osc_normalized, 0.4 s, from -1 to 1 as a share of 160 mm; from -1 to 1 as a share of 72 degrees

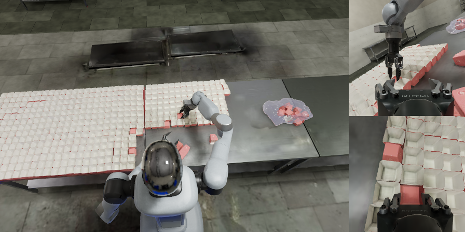R 653 -136 51, 9 43 -90, 99 9 14, 48. L 425 -72 143, 75 -62 -24, -66 -66 -36, 79. Camera -186 -28 1428, 52 -4 -85, -7 -100 0

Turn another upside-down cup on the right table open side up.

[0.009, -0.003, -0.024, 0.003, 0.002, 0.006, 0.25, 0.000, 0.000, 0.000, 0.000, 0.000, 0.000, -0.58]
